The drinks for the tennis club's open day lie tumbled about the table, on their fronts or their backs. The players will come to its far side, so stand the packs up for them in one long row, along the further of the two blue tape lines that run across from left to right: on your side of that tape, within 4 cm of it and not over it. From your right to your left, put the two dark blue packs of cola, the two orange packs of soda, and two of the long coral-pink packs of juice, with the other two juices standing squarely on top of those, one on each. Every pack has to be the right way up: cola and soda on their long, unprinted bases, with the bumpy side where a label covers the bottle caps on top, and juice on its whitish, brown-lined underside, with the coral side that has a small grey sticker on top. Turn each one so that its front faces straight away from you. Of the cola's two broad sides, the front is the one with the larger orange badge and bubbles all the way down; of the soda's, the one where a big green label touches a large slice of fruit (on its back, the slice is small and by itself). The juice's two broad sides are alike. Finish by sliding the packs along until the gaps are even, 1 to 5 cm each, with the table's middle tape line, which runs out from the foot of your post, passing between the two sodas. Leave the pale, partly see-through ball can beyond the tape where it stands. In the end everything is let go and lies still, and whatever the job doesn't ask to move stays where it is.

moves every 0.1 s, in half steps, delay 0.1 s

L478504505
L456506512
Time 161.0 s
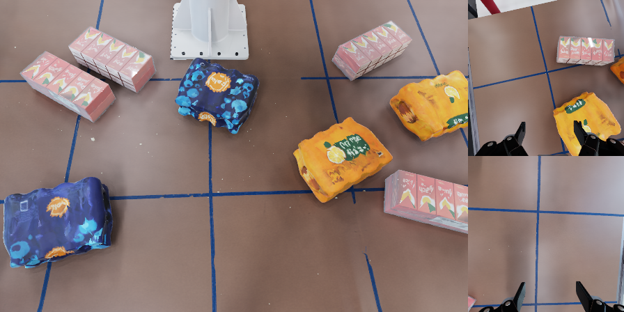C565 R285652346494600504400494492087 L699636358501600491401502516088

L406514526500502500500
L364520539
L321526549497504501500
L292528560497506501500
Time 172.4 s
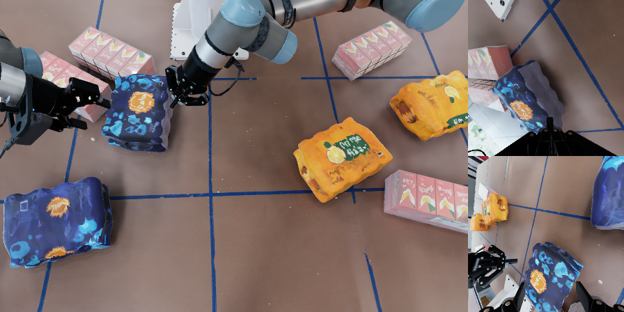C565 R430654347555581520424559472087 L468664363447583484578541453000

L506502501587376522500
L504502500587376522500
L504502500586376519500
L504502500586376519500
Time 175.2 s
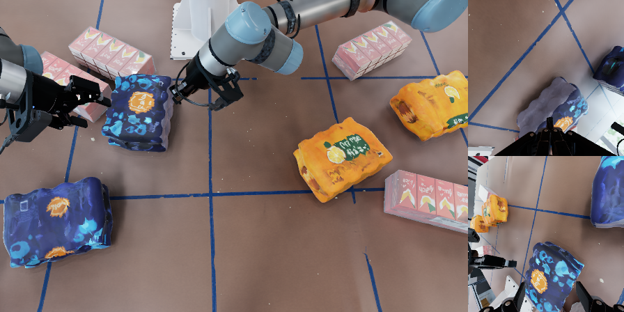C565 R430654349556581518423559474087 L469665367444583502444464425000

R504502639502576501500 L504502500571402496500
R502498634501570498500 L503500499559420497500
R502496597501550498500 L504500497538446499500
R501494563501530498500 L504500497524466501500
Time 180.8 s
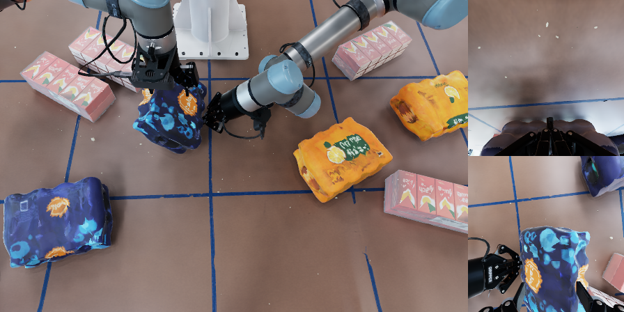C565 R469660369501600500400501506088 L487690367433574504494500400000

R599486497 L636428490
R601494498 L605436493
R601500498 L580444494
R578478500 L568438488495508493522
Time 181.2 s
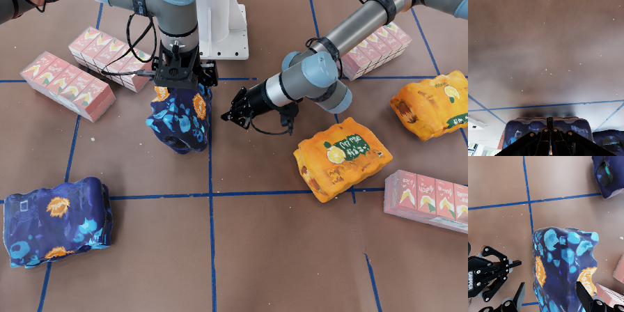C565 R481658368501600500400501506088 L503682366433574504494500400000

R551454500501496503500 L562428481489514486522
R524442501501482503500 L571404468477530474540
R506434501500466500500 L580382459468542460540
R487438498500448500500 L590366452461552452540
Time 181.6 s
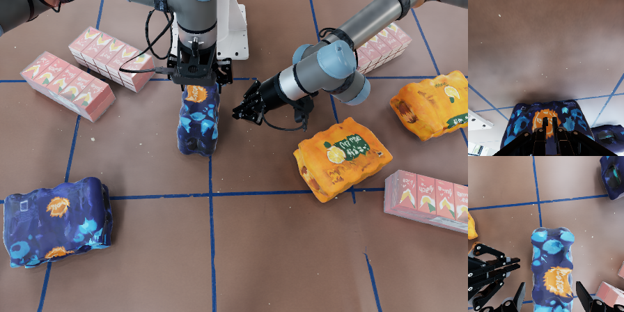C565 R488655368500600500400500505087 L509675365436576505490498401015

R475444497500436500500 L596356448456558448540
R466456497500436500500 L586370455464550456540
R460464496500440500500 L575388463471540464540
R466476497500456500500 L554422475483526476534
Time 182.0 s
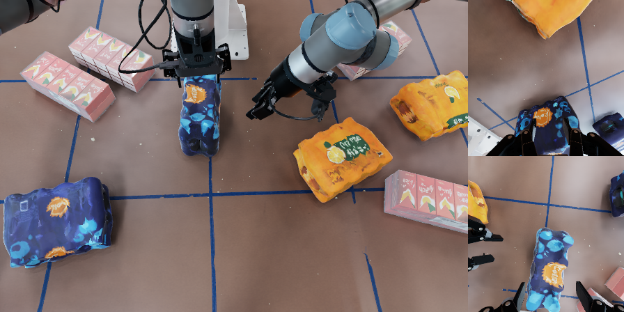C565 R486647367500600500402500480087 L521657358455589502465485408058

R474486499500472500500 L535450483489516486525
R485492499500484500500 L518472491495508493513
R491496500500492500500 L510486494497504496507
R496498500 L504494495
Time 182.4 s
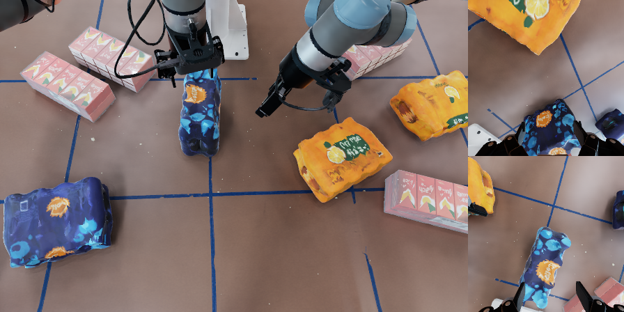C565 R483645367500600500406500466087 L526650356462592501456483412087

R496500500 L502496496
hold
hold
hold
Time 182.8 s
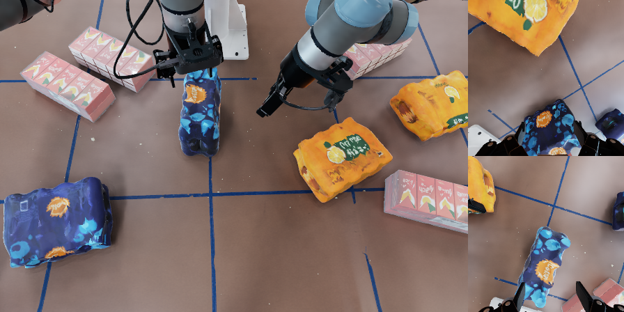C565 R483645367500600500406500465087 L526649355462593501455482412087

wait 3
R504500502500508500500
R507500503500518500500
R513502504500534500500
R519502507500550500500
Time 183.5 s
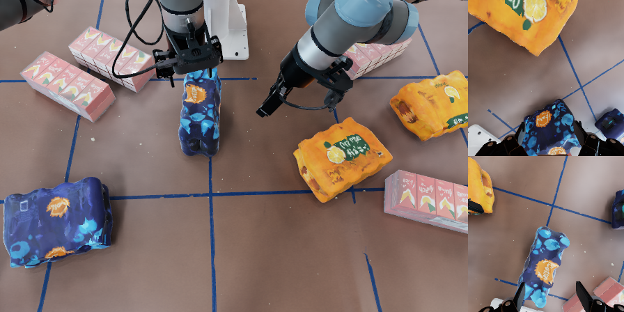C565 R482645367500600500405500468087 L526649355462593500455482412088

R524534509500562500500
R526564510500568500500
R522592509500554500500
R517612506500538500500
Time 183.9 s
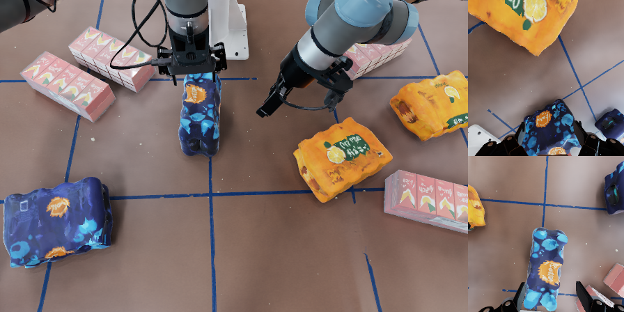C565 R485648368500600500400500491087 L526649355462593500455482412088

R509608504500522500500
R505596504500512500500
R503568504
R501544503
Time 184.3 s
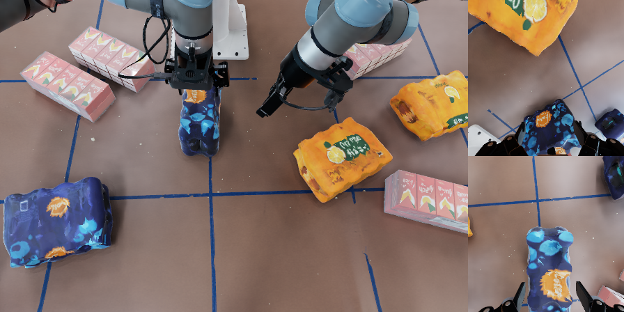C565 R486659368500600500400500503087 L526649355462593500455482412088

R501524503500500500478
R501512503500500500478
R499506502500500500478
hold
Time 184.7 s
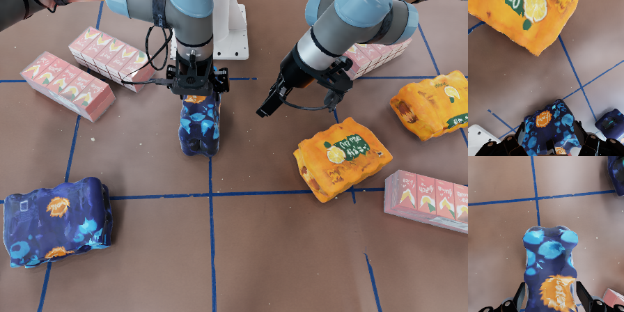C565 R486664368500600500400500504088 L526649355462593501455482412088

R486496502502502501481
R471490501501504503482
R461488499501508503483
R452490494501512503484
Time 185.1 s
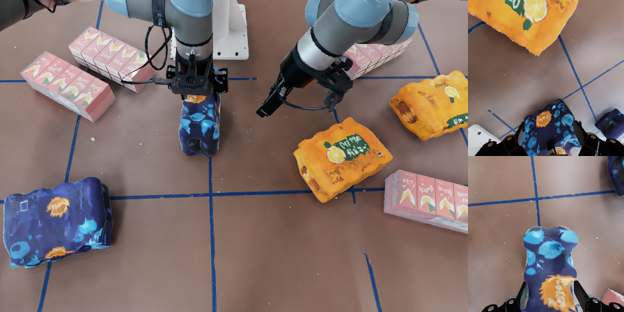C565 R486663368501600500400501504081 L526649355462593501455482412088

R445490489501516503485
R444492487500518500490
R443492484500520500490
R443492484500520500490
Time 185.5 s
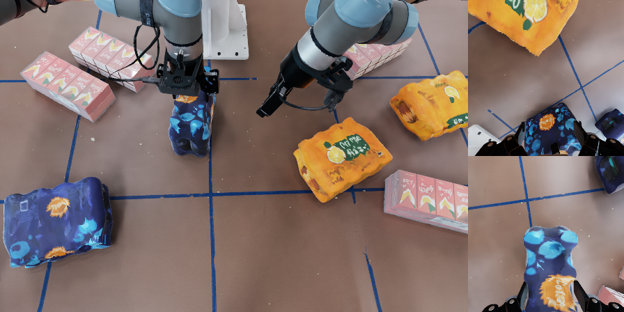C565 R480663368500600500401500510081 L526649355462593501455482412088

R444492482500522500490
R444492482500524500490
R444494482500526500490
R444494482500526500490
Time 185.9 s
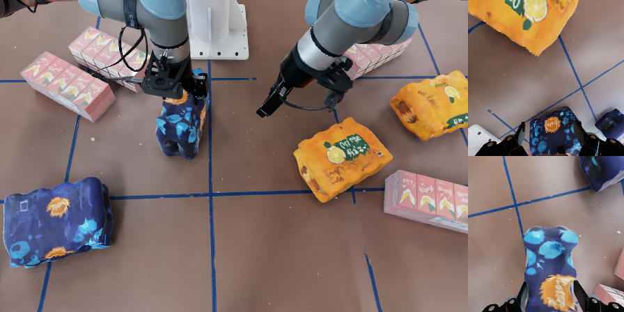C565 R474663366500600500402500519080 L526649355462593501455482412088

R444494482500528500490
R443494484500528500490
R442494483500530500490
R442494483499530502490
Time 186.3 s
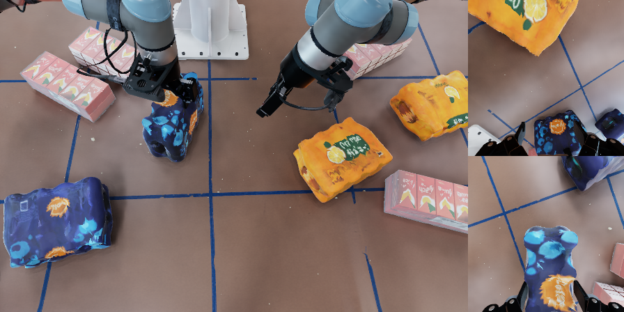C565 R467663364501600500405500530080 L526649355462593501455482412088

R442494483499530502490
R442494483499532502490
R444494482500532500490
R444494482500534500490
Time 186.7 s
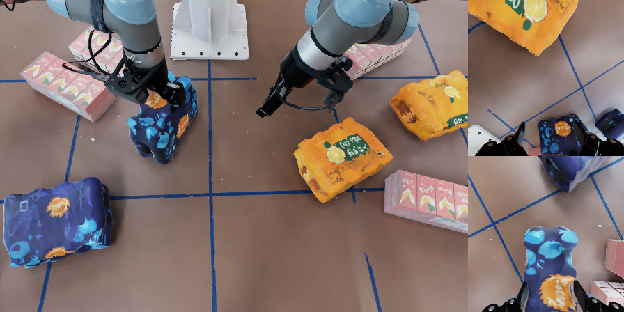C565 R461663362500600500409500542081 L526649355462593501455482412088

R444494482500534500490
R443494484500534500490
R443494484500534500490
R443494484500534500490
